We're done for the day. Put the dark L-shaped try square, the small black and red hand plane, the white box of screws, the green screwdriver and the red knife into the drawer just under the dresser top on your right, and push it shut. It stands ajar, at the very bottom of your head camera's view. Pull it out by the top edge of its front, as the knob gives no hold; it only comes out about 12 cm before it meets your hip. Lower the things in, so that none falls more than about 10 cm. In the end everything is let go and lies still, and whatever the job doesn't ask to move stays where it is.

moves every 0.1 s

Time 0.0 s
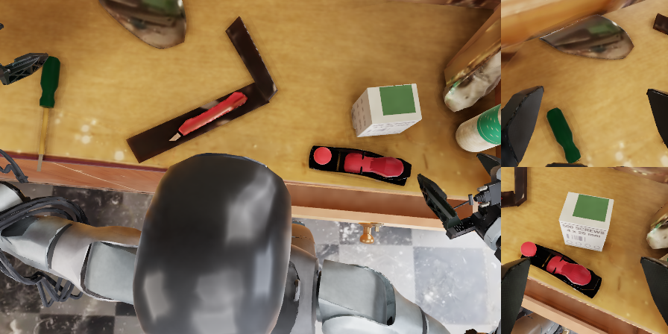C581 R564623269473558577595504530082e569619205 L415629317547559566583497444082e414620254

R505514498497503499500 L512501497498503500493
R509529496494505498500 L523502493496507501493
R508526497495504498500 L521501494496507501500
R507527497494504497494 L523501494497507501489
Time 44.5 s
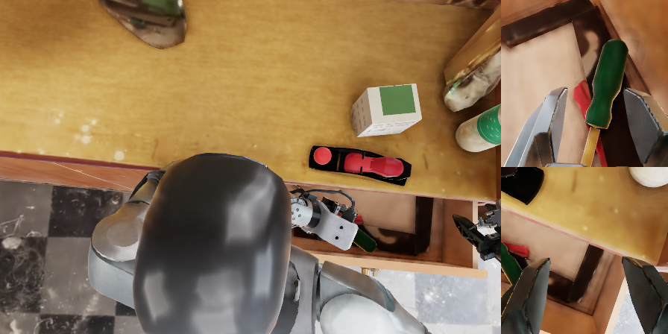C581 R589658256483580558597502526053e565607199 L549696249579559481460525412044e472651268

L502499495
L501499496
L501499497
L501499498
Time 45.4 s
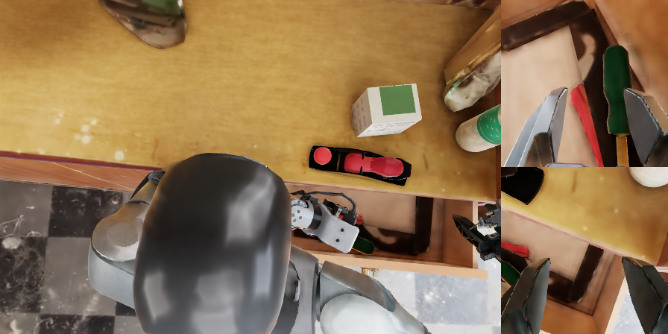C581 R589658256483580558597502526053e565607199 L549696248579558480459525412044e471651268

L497477498495496493500
R495499505500496500506 L494464500493494489500
R490499509500493500506 L493458501492493487500
R488499511500491499500 L493460501493494488500
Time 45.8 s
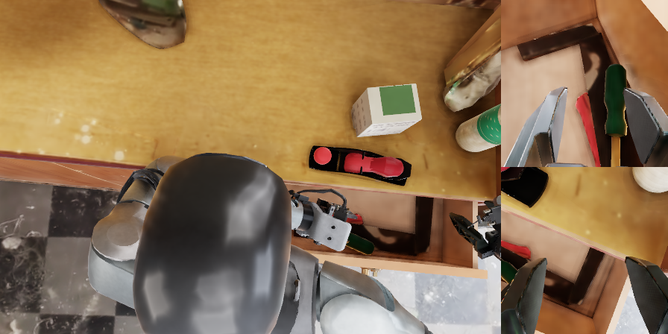C581 R588658257481580557596502529058e565607200 L547685248586547481467523408044e465652270

R482498516500488499508 L490460503493495488500
R477497520500486499508 L485461508494495489500
R474496522500485499500 L483459510494495489500
R483497515500491499500 L490469504496497492500
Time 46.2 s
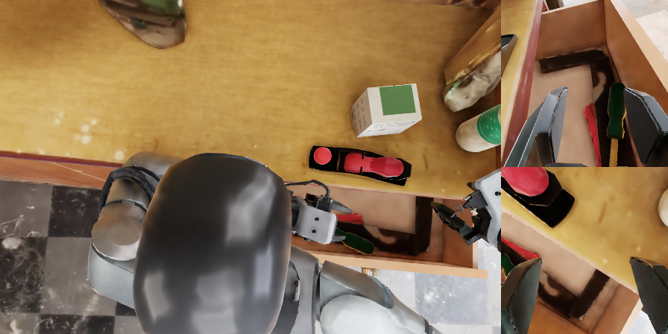C581 R581657263473580554590502543065e567606202 L542675250592537484475520405044e457651272

R482496514500491499500 L487473508497498494500
R477495516501489499500 L481474514497499495500
R471493520500486499500 L475471520497499495500
R480495514500490499500 L485476511498500495500
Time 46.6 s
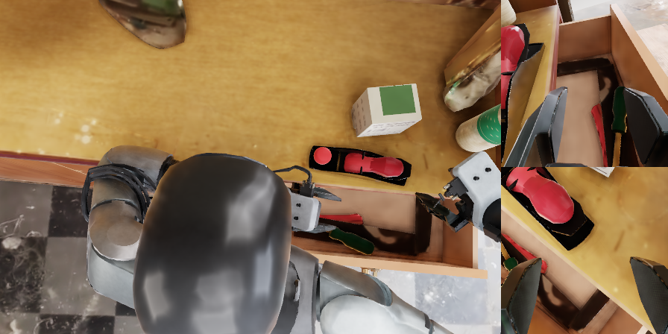C581 R573655268466581548583501556065e569604206 L535666256594531485479518404044e447647273

R480495513501490499500 L485476511498500495534
R476495514501489499500 L480477516498499496534
R469494517501486499500 L475473522498497496520
R479496512500491499500 L485478513498499496500
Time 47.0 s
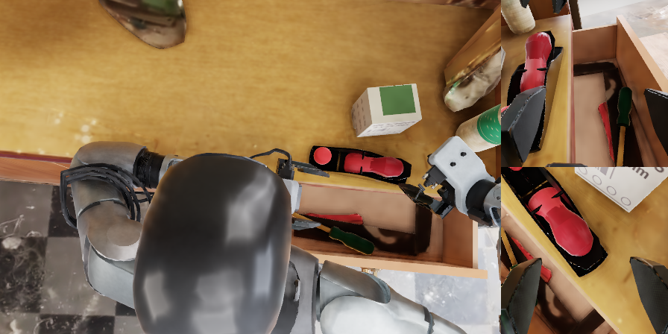C581 R565654272461581543575500567065e570603210 L528659261595527486481516403078e439643274

R483496509501493499500 L485481515498498497500
R485497509501494499500 L482484518498497497500
R483496509501494499500 L480485521498495498500e477488491
R486497508501495499500 L485486515498497497500
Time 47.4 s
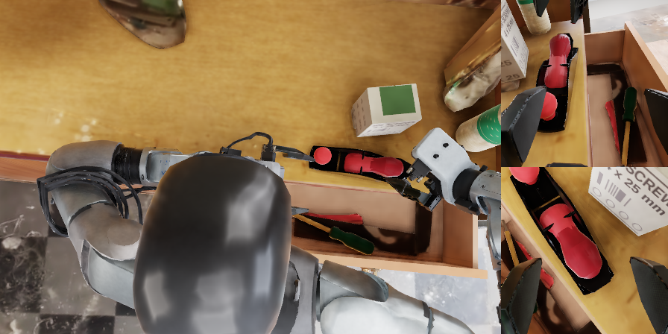C581 R560654275459582540570500572065e571602213 L522655267596525489485514402078e432639272

R491498505501497499500 L490489511
R496498503 L493492508500498499500
R498498502 L492495509
R499498503 L491496509
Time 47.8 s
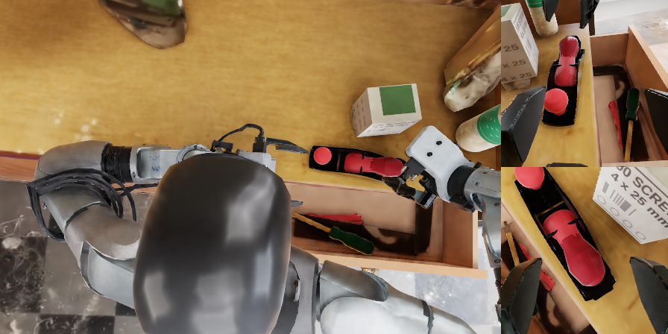C581 R558653275459582539568499573065e571602213 L519653269597523490486513402078e429637271

R499499502 L491495509500498499500
R499499502 L492496509
L493497509
L494498509499498500500
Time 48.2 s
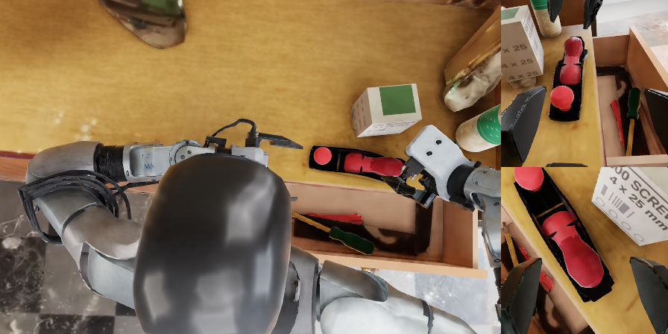C581 R558653276459582540568499573065e571602213 L517652271597522490487513402078e427635269

L494498509
L493498509
L494499508
L496499506
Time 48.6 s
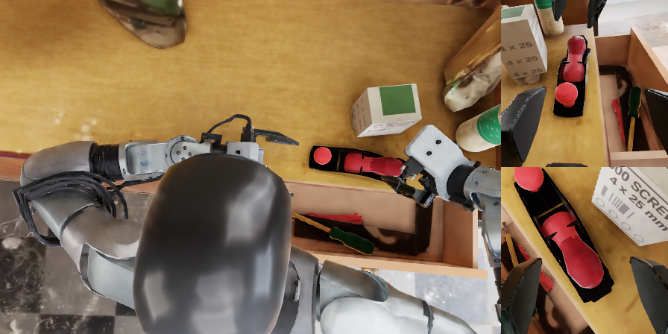C581 R558653276459582540568499573065e571602213 L516651272597522490487512402078e426634269

L498499505
L498500504
L498500504
L498500504
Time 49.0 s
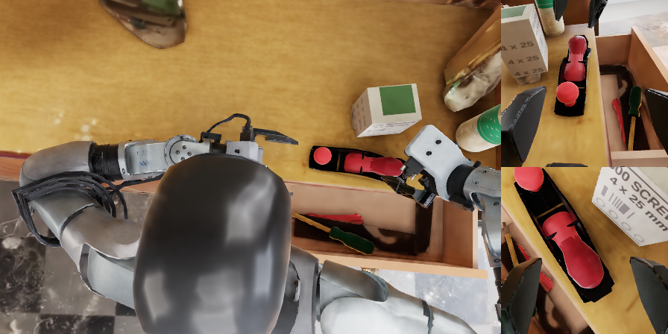C581 R558653276459582540568499573065e571602213 L515651273597522491488512402078e426634269

L499499503
L499500502
hold
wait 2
R498504500498496498500
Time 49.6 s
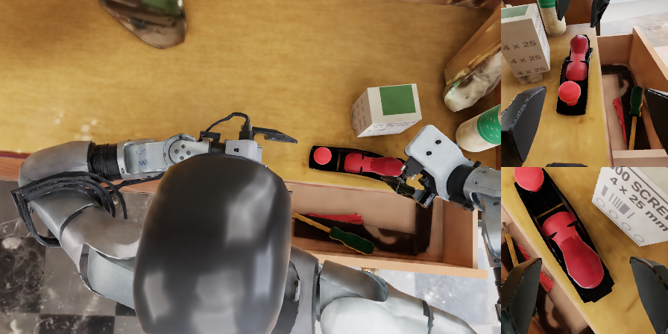C581 R558653276459582539568499574065e571602214 L515651273597523491488512401078e426634269

R495509501497492497500
R493515501496486494500
R492519501495484492500
R491521501495482490500
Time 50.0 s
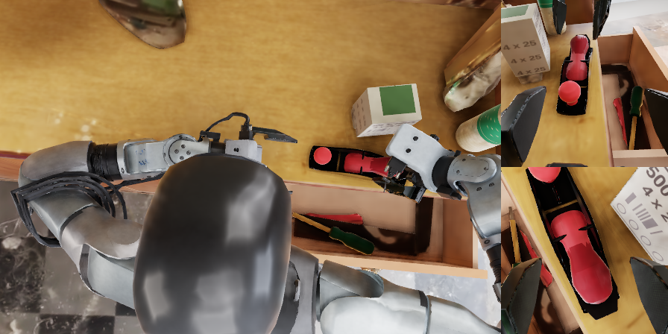C581 R554658276458587527554499584065e572600221 L515651273597523491488512401078e426634269

R491522501495482490500
R492523501496484490500
R492523501497485491500
R493521501498487493500
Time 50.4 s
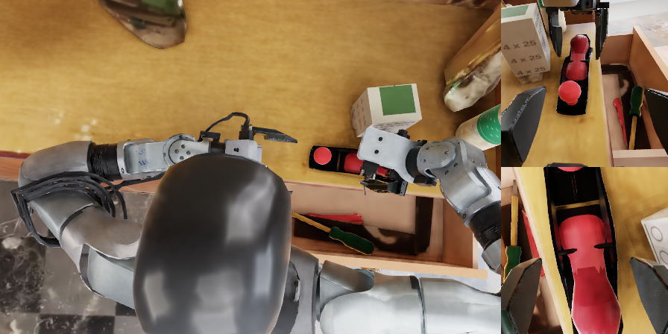C581 R550666277464592513534500594065e570597232 L515651273597523491488512401078e426634269

R494520501499489494500
R496517502500493495500
R497514502500496497500
R500508501501499498460
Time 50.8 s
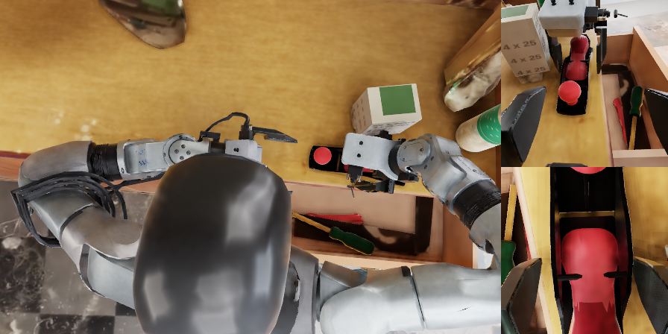C581 R547672277468594509525499597058e569597238 L515651273597523491488512401078e426634269

R502503501501500499460
R502501500501501500460
R502501499500501500460
R502501499500500500460
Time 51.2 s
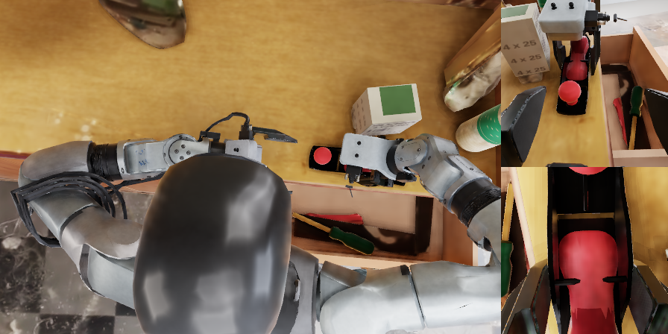C581 R547673277468594509524499597046e569597239 L515651273597523491488512401078e426634269

R502501499500500500460
R502495499
R502489499
R502479500
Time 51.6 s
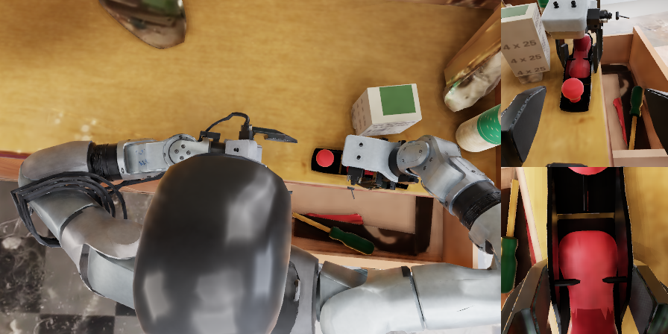C581 R549672275470595507526501597046e569597238 L515651273597523491488512401078e426634269

R498471505
R495475510505498501490
R496484509505498501490
R498492506503499500490
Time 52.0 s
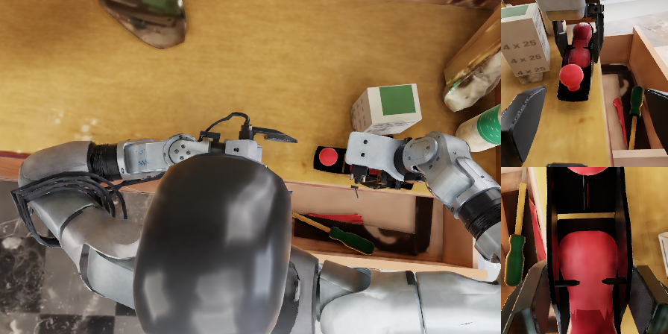C581 R548667275470595506527502596046e570596234 L515651273597523491488512401078e426634269

R498492507504499501490
R497492509505498501490
R497492510505498501490
R497493509504498501490
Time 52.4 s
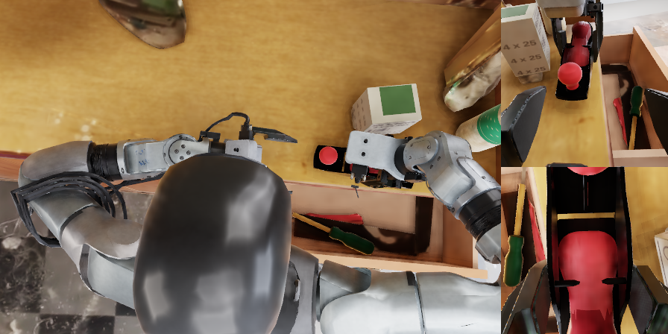C581 R548666276469595508526500597046e570596234 L515651273597523491488512401078e426634269

R499495506
R500498503
hold
hold
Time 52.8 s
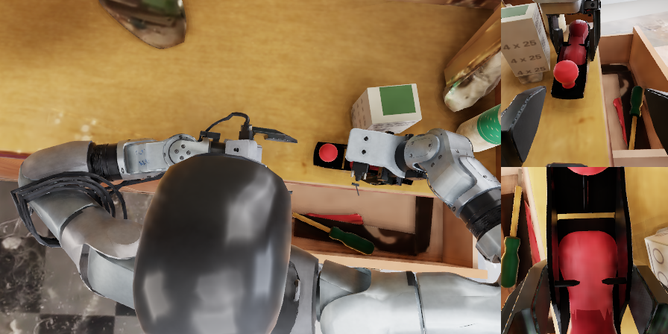C581 R548665277469595509525499597046e570596233 L515651273597523491488512401078e426634269

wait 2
R506492491501497502490
R512485481501495503490
R518491471501494503490
R519502466500494503490
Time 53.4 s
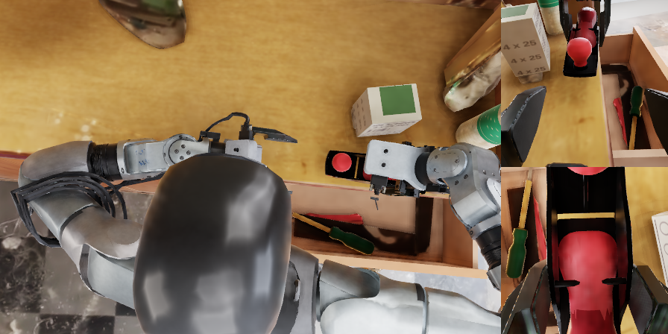C581 R553661271464593512523497597046e572599223 L515651273597523491488512401078e426634269

R518508463501493504490
R512507474500495502490
R510512475500498502490
R510516474502501502490
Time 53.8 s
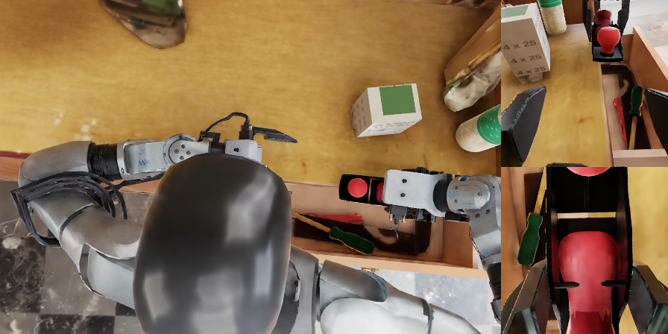C581 R558664262461591513519494598046e571603213 L515651273597523491488512401078e426634269

R514522465501503503490
R510518473
R508520481502500501490 L507496507499498497500
R509525484505500501490 L513492513498498495500
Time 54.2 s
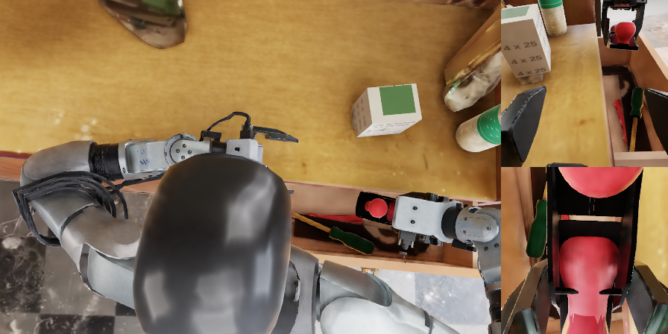C581 R563670255461590518523490597046e569607206 L516651274597521492489512401078e426634269

R516533478504502500490 L517488519497498494500
R510525480 L511491514498498496500
R500500500500500500490 L500500500500500500500
R500500500500500500490 L500500500500500500500
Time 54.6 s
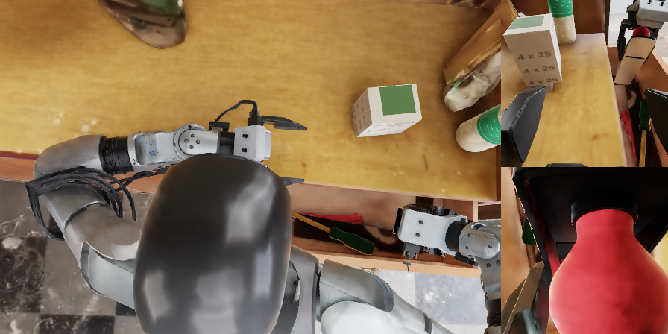C581 R568675252464591521525487596046e569610205 L519649278598518493492510401078e429636271

R499498499 L501498499
R497500498 L503498500
R496500498 L501499501
R496500498 L501498501
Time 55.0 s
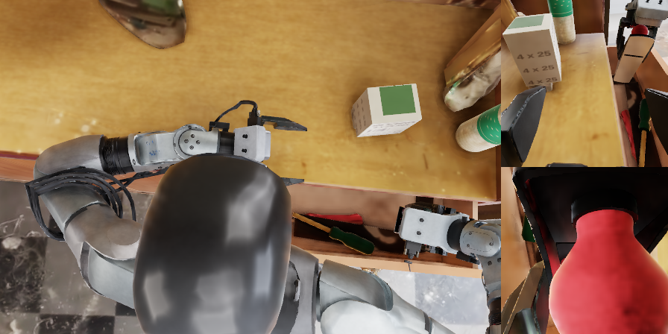C581 R568675252464591521525488596046e569609205 L519649278598518493492510401078e429636271

R496500498 L501498500
R495500498 L501498500
R496500499 L501498500
R497500500
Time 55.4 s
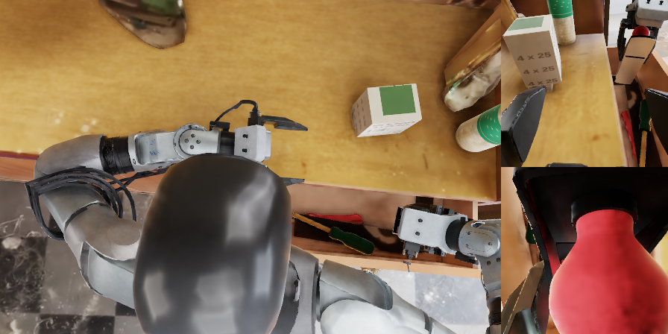C581 R567675251463591520525489596046e569609205 L520649278598517493491510401078e429636271

hold
hold
hold
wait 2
R500502499501499498490 L507497506499499499500
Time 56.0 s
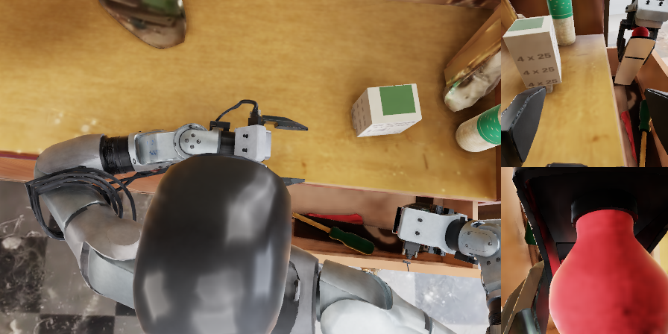C581 R567675251463591520525489596046e569609205 L520649278598517493491510401078e430636271

R500504498503499495490 L515493512499498497500
R501508497505497490490 L518492517498497497500
R503510496506496487490 L517494519498496498500
R504511497506496484490 L516494519498495498500
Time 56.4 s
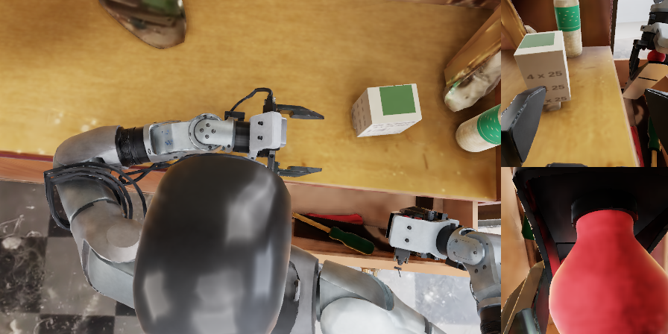C581 R567678250472593524521482596046e567609202 L527645282599512494493508401078e436638275

R505511498506496483490 L515494519498495498500
R507511498505496482490 L515493519498496498500
R508511499504497482490 L515493518498496498500
R509512498502498481490 L514494517499497498500
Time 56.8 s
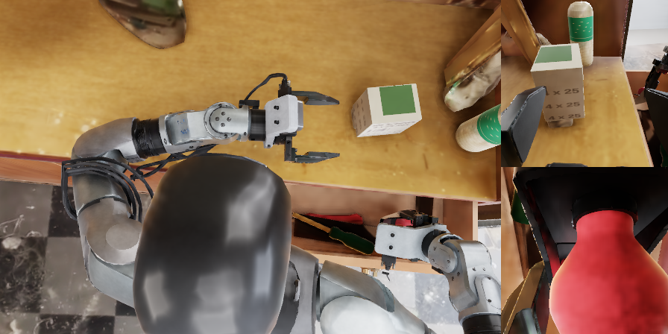C581 R568682249489596527512474596046e566610199 L533643288600509498497506400078e442639278

R510511497500498481490 L512495516499497498500
R512510498499499480490 L512494516499497498500
R513509499498499480490 L512493515499497498500
R513508500497500480490 L512492514499497498500
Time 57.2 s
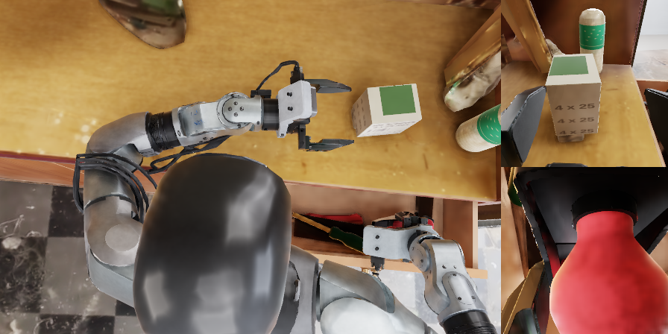C581 R570685249506597524505475597046e566612200 L538641292600507501500505400078e447639280

R514507499495501480490 L511493513499497498500
R514507498493503481490 L510494512499497498500
R514506497492504482490 L509495511499498498500
R514506497491506483490 L508494510
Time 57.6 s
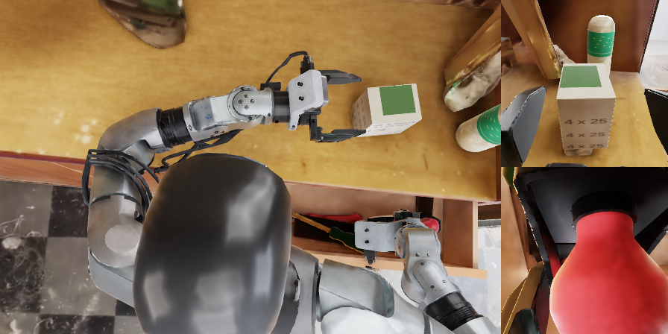C581 R572689249522596515503484599046e569618206 L541639296600505503503503400078e451639281

R514506496489506484490 L507494509500498498500
R514510494488506484490 L504496506e506502500
R515513493488506483490e498530515 L502497504
R514514491489504485490 L500498502
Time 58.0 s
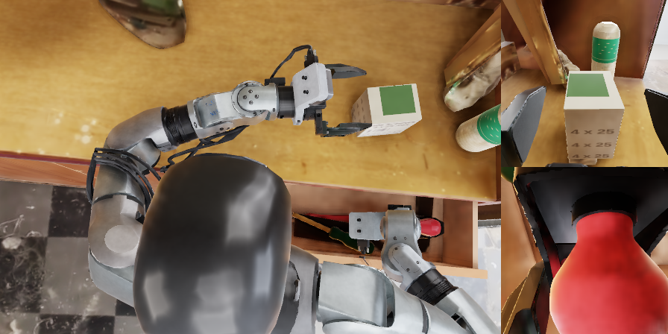C581 R574694249535594500507497600046e569627212 L543638297600503504504502400078e453639281

R513512492492502487490
R513509495496502490490
R510508499500502494490
R509508500502502497490
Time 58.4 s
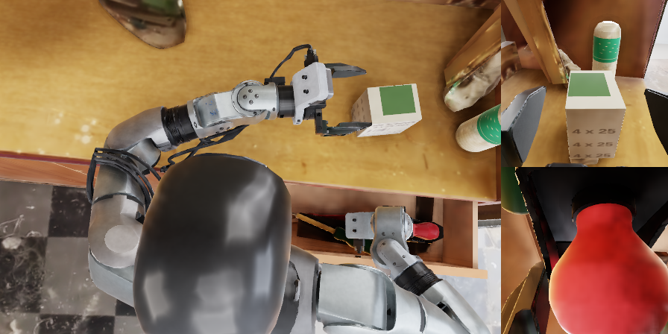C581 R575699247539592495508502600046e568633214 L543638298600503505505502400078e453639281

R508508500502502499490
R506507500502502501490
R506506499502502501490
R504505500502501501490
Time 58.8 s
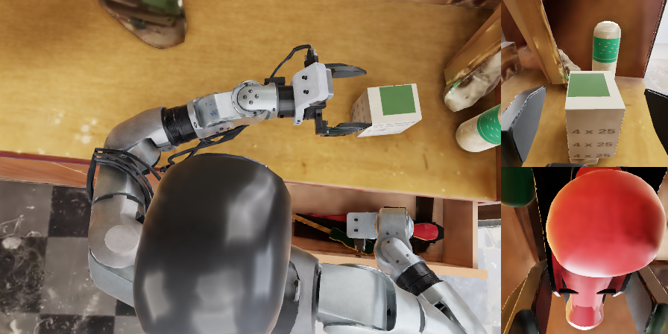C581 R575702248535594496510500599046e567633213 L543638297600503505504503400078e453639281

R504502500
R504502499501500499490
R504503499501500500490
R504504499501501501490
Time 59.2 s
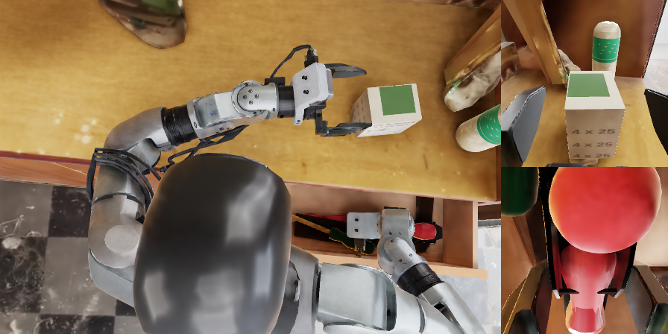C581 R575704248531595497511499599046e567633213 L543638297600503504504503400078e453639281

R504504499
R504501498500501499516
R505499499500500497515
R504499498500500497512
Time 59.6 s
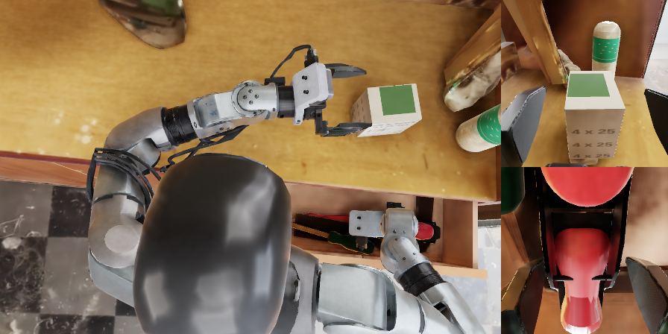C581 R576704249530595499512497599059e567633213 L543638297600503504504503400078e453639281

R501501495
R501501494
R500501495
R500501497
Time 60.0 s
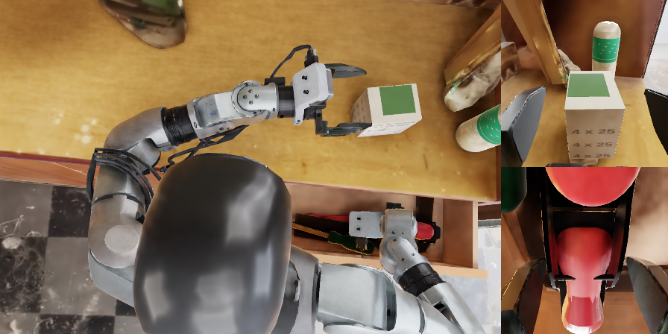C581 R576704248532595499511498599059e567633213 L543638297600503504504503400078e453639281

hold
hold
hold
hold
R501493500502503504500 L508508501
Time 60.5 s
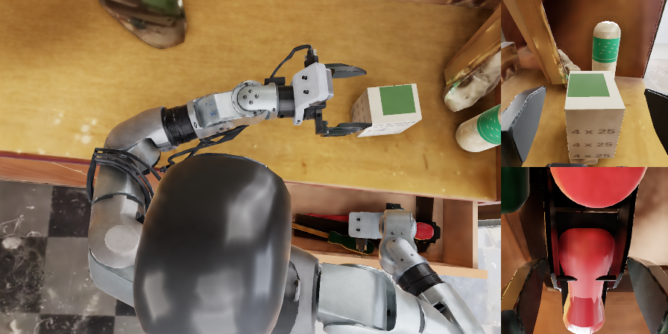C581 R576704248532595498512498599059e567633212 L543638297600503505504503400078e454639281

R503485500504505507500 L515516501499500499500
R505474502508507507500 L518523502
R508467507512508505500 L517526503499498500500
R512462509514508500500 L514524503
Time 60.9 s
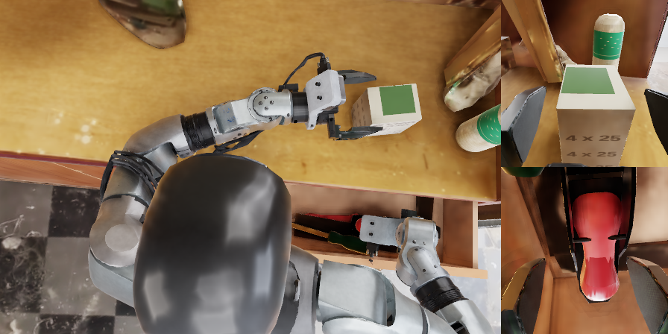C581 R579696245526597501521493597059e568625208 L550644297600501505505500400078e460643279

R514459511515508496500 L512523502
R513465512513506495500 L507518502
R515465508512506493495 L507518501
R517463502512508491495 L507519501
